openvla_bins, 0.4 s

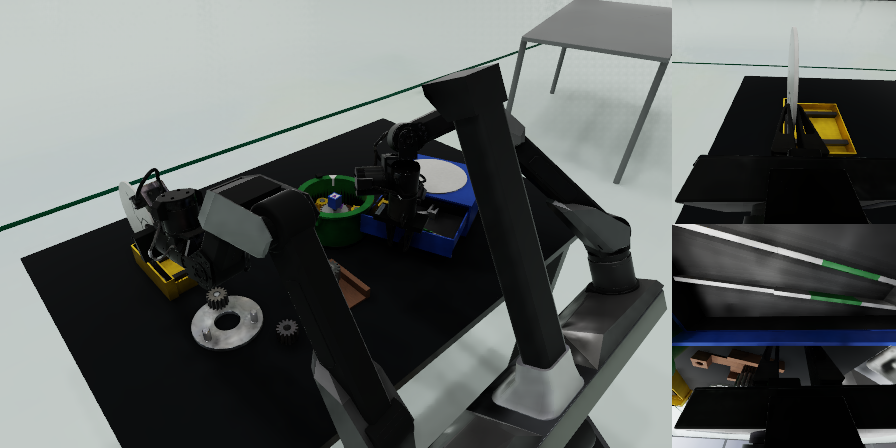R 136 43 1029, 1 78 63, 89 28 -36, 26. L -345 5 881, -66 -23 72, 73 -40 55, 4. Camera 694, 0 -81 -59

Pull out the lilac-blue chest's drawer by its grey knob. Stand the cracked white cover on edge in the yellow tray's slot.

128 129 128 127 129 127 76 128 145 140 127 128 127 0
